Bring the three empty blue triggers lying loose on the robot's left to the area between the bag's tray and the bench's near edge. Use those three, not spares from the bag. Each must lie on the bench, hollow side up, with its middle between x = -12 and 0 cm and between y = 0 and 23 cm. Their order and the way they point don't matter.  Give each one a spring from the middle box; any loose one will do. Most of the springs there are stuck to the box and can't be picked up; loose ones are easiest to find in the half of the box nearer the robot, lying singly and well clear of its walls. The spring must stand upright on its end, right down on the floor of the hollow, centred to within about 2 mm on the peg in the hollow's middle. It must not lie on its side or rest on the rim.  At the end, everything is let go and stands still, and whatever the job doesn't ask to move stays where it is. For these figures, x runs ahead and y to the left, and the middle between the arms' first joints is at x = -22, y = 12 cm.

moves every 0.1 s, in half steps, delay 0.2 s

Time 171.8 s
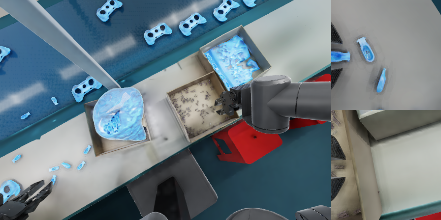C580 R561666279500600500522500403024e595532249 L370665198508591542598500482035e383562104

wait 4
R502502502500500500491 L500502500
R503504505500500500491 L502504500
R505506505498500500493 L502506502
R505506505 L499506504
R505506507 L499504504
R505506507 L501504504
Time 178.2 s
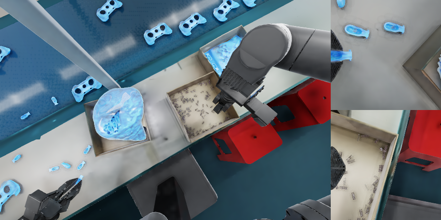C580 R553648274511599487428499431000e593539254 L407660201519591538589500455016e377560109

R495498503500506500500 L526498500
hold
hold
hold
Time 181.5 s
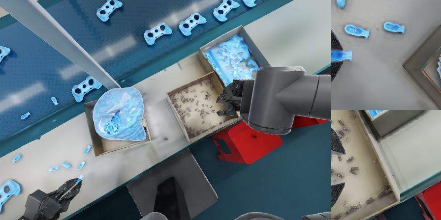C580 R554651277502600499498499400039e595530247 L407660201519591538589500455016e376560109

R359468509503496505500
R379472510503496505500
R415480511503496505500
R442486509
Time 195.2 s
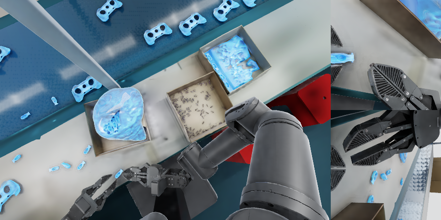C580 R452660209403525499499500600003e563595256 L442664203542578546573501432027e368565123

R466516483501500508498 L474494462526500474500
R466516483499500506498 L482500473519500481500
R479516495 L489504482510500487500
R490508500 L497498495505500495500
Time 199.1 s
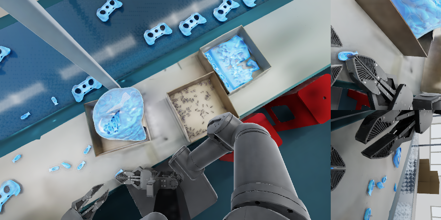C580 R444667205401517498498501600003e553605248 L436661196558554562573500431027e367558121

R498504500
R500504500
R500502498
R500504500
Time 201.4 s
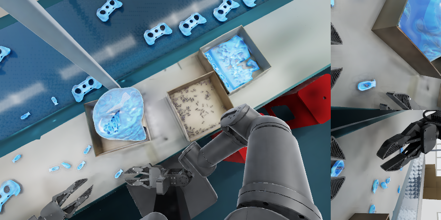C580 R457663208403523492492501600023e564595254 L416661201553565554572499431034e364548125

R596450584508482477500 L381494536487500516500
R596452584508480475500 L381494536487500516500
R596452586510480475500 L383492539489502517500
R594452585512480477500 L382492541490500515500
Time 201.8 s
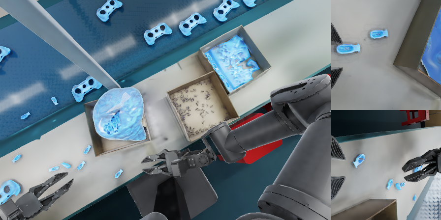C580 R477654221411540478477502597023e583567259 L394661206547575546571498430034e362543128

R592456587514478476500 L383494539490500515500
R590464585518470476500 L383492539490500515500
R589470582520464477500 L382492541490498515500
R582490573524454475500 L384490543492498515500
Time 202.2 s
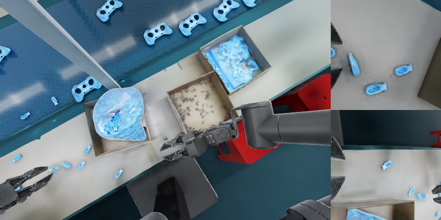C580 R498646234426557465459503591023e596544247 L372660212540584537570498429034e362548128

R575504564526444476500 L384490543492500513500
R570508561528440478500 L384488543492498513500e513596534
R568506559529440482500 L384488545492498515500e510588552
R570500559528442486500 L391496538492498515500
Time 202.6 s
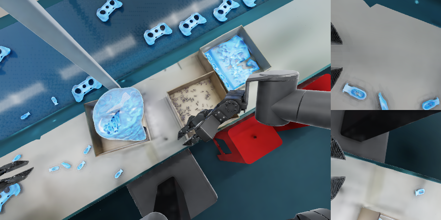C580 R516645246454575452429501571023e598538243 L349660218531591528569498428034e363562132

R573496562528442486500 L398502533490498515500
R577494564530446490500 L429516517488500512500
R581490565529446494500 L450526507490500513500
R582496561527444496500 L474526498492500511500
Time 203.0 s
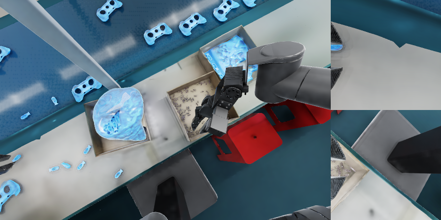C580 R532645256484588455406500535023e597539246 L329662223521596520570500428034e365575143

R578504560529442498500e500510500 L486520496493500507500
R561522548526436502500e497516508 L494508499
R545536537523430506500
R531550525521426507500
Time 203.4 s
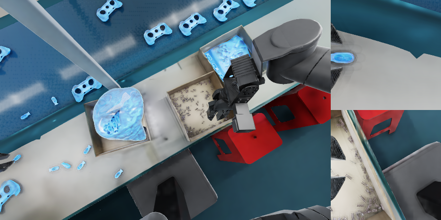C580 R548646267502596471400500493023e597540247 L324666223515598515569500428034e365578148

R524554518519426509500
R519558509515426510500
R517558507513426510500
R514552500509438509500
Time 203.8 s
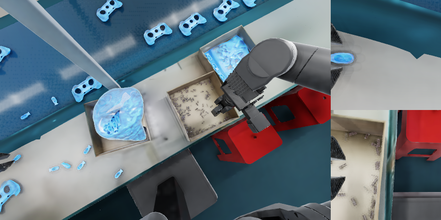C580 R555656274506599490418499443023e596542248 L323666223515598514570500428034e365578149

R513546494507446509500
R516532490503464507500
R514522488499478504500
R513512494500490500500
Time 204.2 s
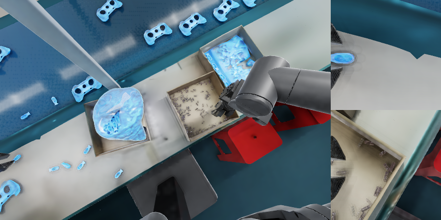C580 R557666276500600500449500414023e597542247 L323666223515598514570500428034e365578149

R511504494
R509502497
R508502501
R508502501
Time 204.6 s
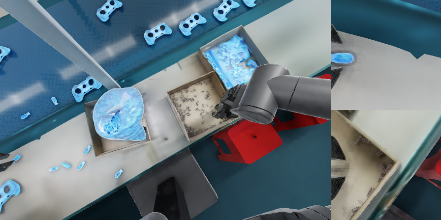C580 R557668275498600500455499411023e597541246 L323666223515598514570500428034e365578149

R508502499
R506500501
R504500501
hold
hold
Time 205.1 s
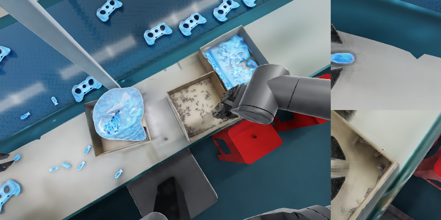C580 R558668275499600500455500411023e597541246 L323666223515598514570500428034e365578149

hold
R500502502500500500491 L502504500
R500504502500500500491 L506508503
R497506504500498500493 L508510503500502500500
R497506504 L510510503
R498506502 L508510503
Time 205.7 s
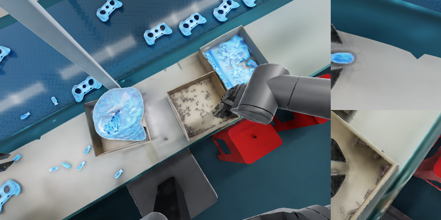C580 R558668275499600500455500411017e597541246 L324667223515598514570500428034e365578149

R498508500 L509510505502504500500
R498508502498498500500 L509510505
R498506502 L510510503
R498506500 L508512503
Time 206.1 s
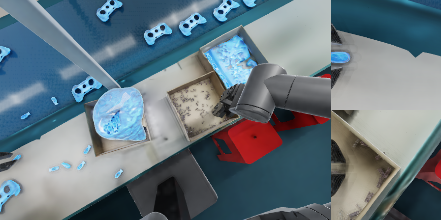C580 R558670276499600500456500410015e597542247 L325668224515598514569500427034e365579149

R500508498 L504514503
R500510498 L502514500
R500506498 L502506502
R498504498 L502504502
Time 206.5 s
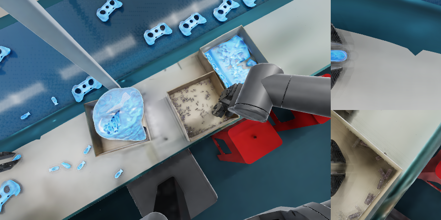C580 R558671276500600499457499410015e596543248 L325671224515598514568500427034e366580150

R498504500 L504504503
R498506498 L503504505
R500506498 L502504502
R500506498 L502504502
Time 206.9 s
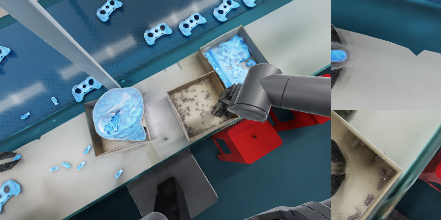C580 R558672276500600500457500410015e596543249 L325671224515598514568500427034e366580150

R498504498
R500500500 L500500500
hold
R500498500
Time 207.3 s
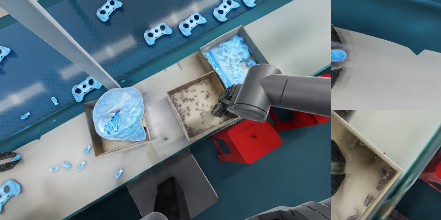C580 R558672276500600499457499410015e596543249 L325672223515598514568500427034e366580150

R500496500
hold
hold
hold
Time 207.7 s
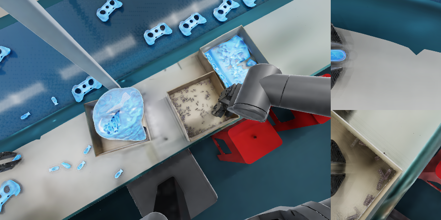C580 R558672276500600499457499410015e596543249 L326672223515598514568500427034e366580150

hold
R500500500500500500485 L500502500500500500475
R500500500500500500485 L500502500500500500475
R500500500500500500491 L500502500498500500481
L502502502500500500494
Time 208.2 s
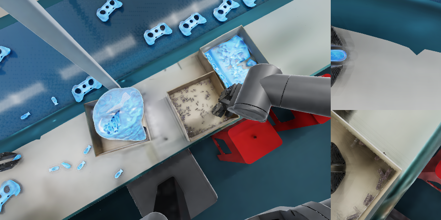C580 R558672276500600499457499410006e596543249 L325672223515598514568500427022e366580150

L502502502500500500494
L502502500500500500494
R500494500 L502496500
R500488500 L502490500
R500482502 L500482500
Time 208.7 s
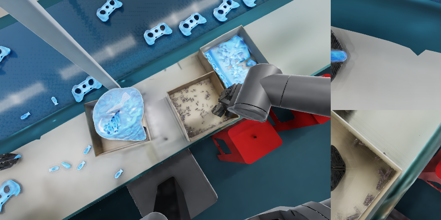C580 R558672276500600499457499410003e596543249 L325672223515598514568500427016e366580150

R500480502 L496478497
R498488502 L498486498
R498496502 L498494498
hold
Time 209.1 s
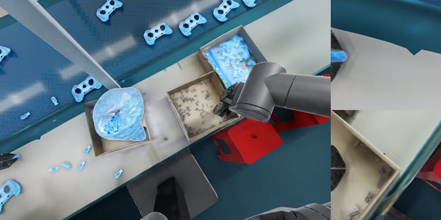C580 R558669276500600499457499410003e597542247 L326669224515598514568501427016e365579149

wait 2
R500484500 L504486499
R500466500 L510476500
R492452499499526496498 L535462497500504500490
R486444496497548491498 L558456493500506500490
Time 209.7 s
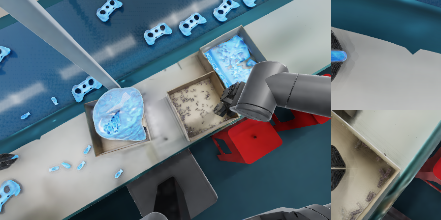C580 R558666276500600499457499410003e597541246 L326667224515598514568500427016e365578147

R481442503495564491498 L591468490500510498490
R479446505491574491498 L613484487500512498490
R478452501487578490498 L628494483500512498490
R486468500491552495498 L579498488500508498490
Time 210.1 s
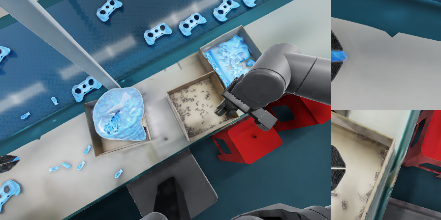C580 R556656273504600494428499431003e597541245 L340660223516598514565500424016e364572139

R486468496491556495498 L579498488500508498490
R472466482485570494498 L597496487502506498490
R467470475479576495498 L630498484501510496490
R457478465476574498498 L628502481500510498490e511510481
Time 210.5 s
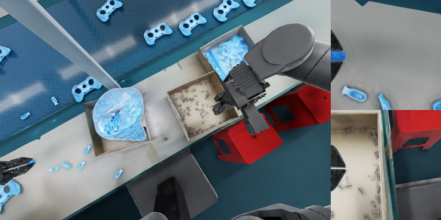C580 R550648272503599484405498470003e598540245 L358659220518597515562501421016e364568133

R451482460476572498498 L628502483500510498490e514524486
R443488451475570502498 L632504484501508496490
R439492448477568507498 L632502486503510496490
R434496445476564511498 L632504484503510496490
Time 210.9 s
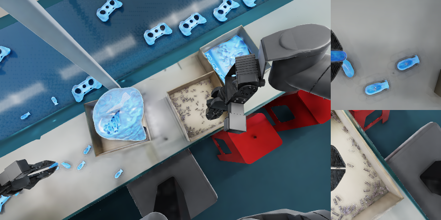C580 R540642266491595469403498524003e599538241 L383659217519597513557500418016e366569130

R430498445476562512498 L632504484501510496490
R428502442478560515498 L633502488501510494490
R426504440479560517498e511500455 L635500492503510494490
R427508436481558521498e511504455 L635500492503510494490
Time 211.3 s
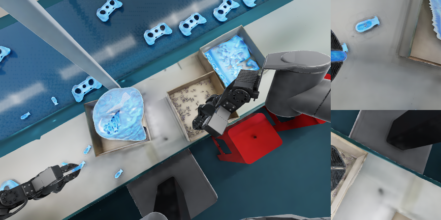C580 R525641257466587465425497566003e601536234 L408660214521597513552500415016e370579132

R422508440482558524498 L637498493501512494490
R425514436484556526498 L634498500501514494490
R423520432486554528498 L633500504503516494490e550572583
R427530424485550530498 L622514507503516496490e562570568
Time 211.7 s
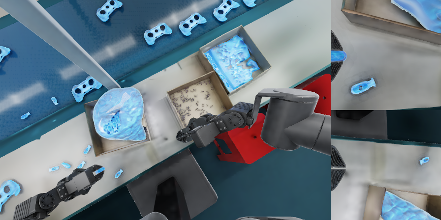C580 R508642247439575476460496591003e603537228 L433660213524596513547500412016e377592142

R425536422487544532498 L617534502499514496490
R432538427490530529498 L582548505498510498490
R465536440493516517498 L538532506
R479540452496512514498 L524536504e539522472
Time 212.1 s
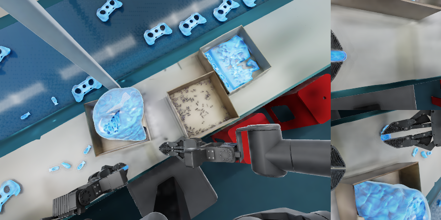C580 R492647236418557500497496600003e599546238 L456664214528595512538500408016e388605154

R476536456496512514498 L517524507e535518469
R463538438493512517498 L515524494
R461536437497516520498 L510520502500502500490
R470530447498512516498 L510514502
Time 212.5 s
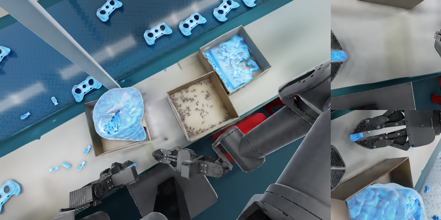C580 R485653231412546511511497599003e579563266 L461670215528595511537500407016e395609152

R482520461497508510498 L506504503e519506481
R493512481 Le517506480
R498504490 L502502498
R501502496
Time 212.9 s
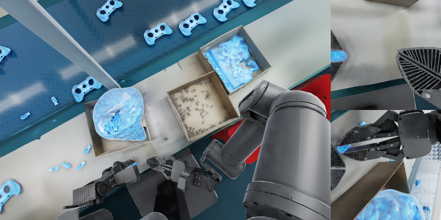C580 R480657223409538518520499598003e568581266 L462672215528595511536500407016e397610150

hold
hold
L500502498500500500514
L500502500500500500512
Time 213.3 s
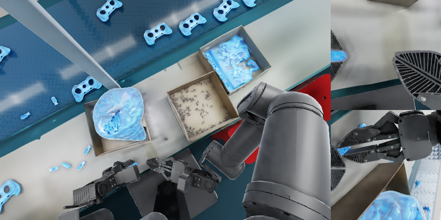C580 R480658223409538518520500598003e567582265 L462672215528595511536500407016e398610149

L500500500500500500510
hold
hold
hold
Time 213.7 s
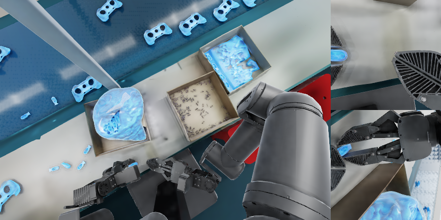C580 R480658222409538518519500598003e567582265 L462672215528595511536500407026e398610149

hold
R491502495502500502498 L494484499
R483504491501500506498 L490470497
R467508479502498512498 L479466489510492477500e478464404
R456512473502498514498 L471468479519484458500e470424323
R443514463503500519498 L453472466525474443500e464372288
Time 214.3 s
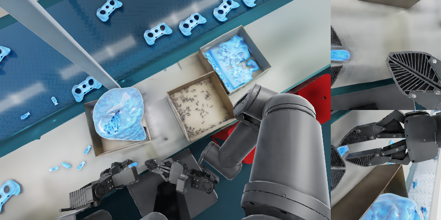C580 R477658221408534519519499598003e564586264 L462668215531594512536500407027e396608146

R437516460503500523498 L453478466529474444500e463358330
R460512472500498512498 L455484475522476459500e472386391
R470514483501500506498 L451488474520478463500e477404428
R467520489503500509498 L459492476522482463500
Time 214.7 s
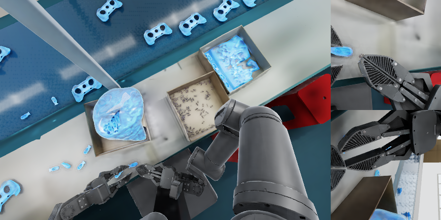C580 R466660215404521518519500598003e555597258 L458663211558575531547500411027e391591117

R469520491501500506498 L467504475514486474500
R480518499 L479508479506490485500
R492510501 L491502491503496492500
R496504501 L495504495
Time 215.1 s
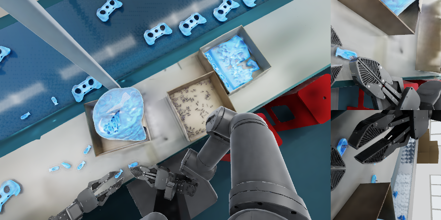C580 R461664213403517519519500598003e551602254 L452661207569555547556500417027e389579108

R500502500
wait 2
R503502505
R505504507
R505504507
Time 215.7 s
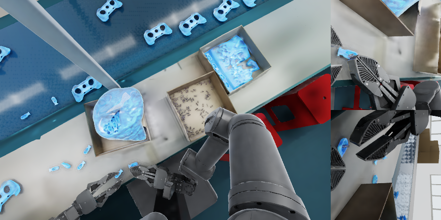C580 R460664213403517519519500598003e550603254 L451661207569553548557500418027e389578107

R507506507
R507508507
R507508505
R506506503
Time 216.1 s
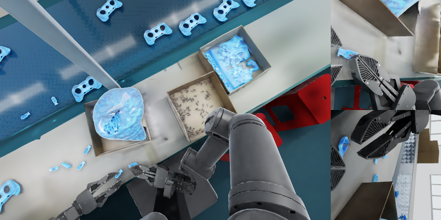C580 R460665214403517519519500598003e550602254 L451661207569553548557500418027e389578107

R504504503
R504504503
R504504503
R504506503
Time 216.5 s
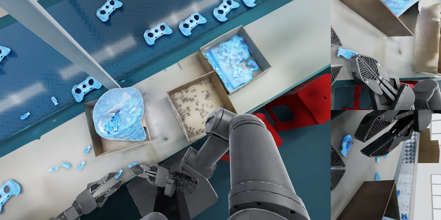C580 R461666215403517519519500598003e550603254 L451661207569553548557500418027e389578107

R504506503
R502504502
R502502500
R502502500
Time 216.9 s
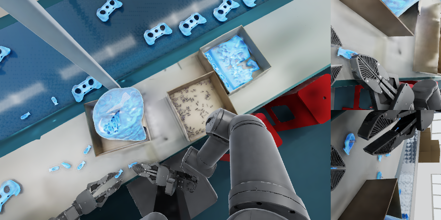C580 R462667215403518519519500598003e550603253 L451661207569553548557500418027e389578107

R502504500
R504506501
R500500500
hold
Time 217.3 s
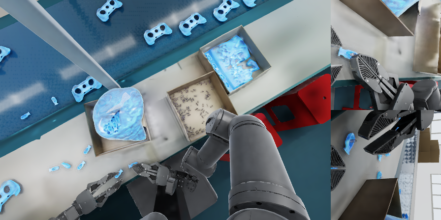C580 R462667216403517519519500598003e550603253 L451661207569553548557500418027e389578107

hold
R502502502
R502502502
R501502504
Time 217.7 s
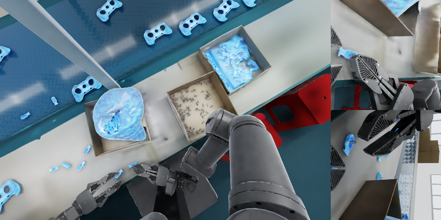C580 R462667215403517519519500598003e550603253 L451661207569553548557500418027e389578107

R499502504
R499502504
hold
R500504502
R500506502
R500506502
R500500500
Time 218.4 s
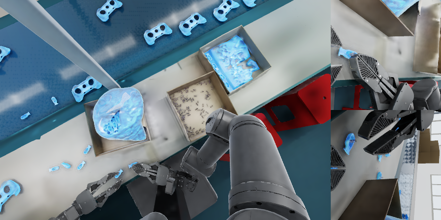C580 R462667215403517518519500598003e550603253 L451661207569553548557500418027e389578107

R500500500
hold
hold
hold
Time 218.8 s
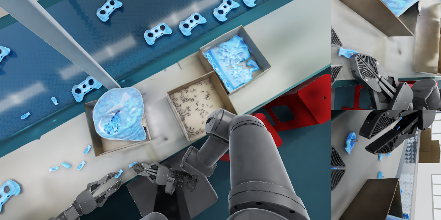C580 R462668216403518519519500598003e550603253 L451661207569553548557500418027e389578107

hold
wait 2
R500500498500500500522 L490500502500496500529
R500500500500500500522 L477500505500492502529
R515494496500500500518 L448498510497484506522
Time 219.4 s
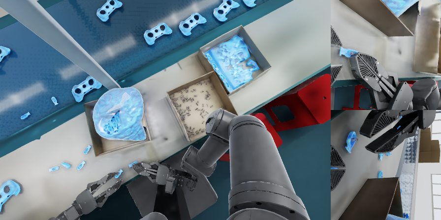C580 R462668216403518519519500598004e551603253 L451661207569553549558500418030e389578107

R531486495500500500507 L429496513495478507508
R561470511498506490500 L408496516493472509500
R581458529495512481500 L396494518491468509500
R589442554492520474500 L391494526491468509500
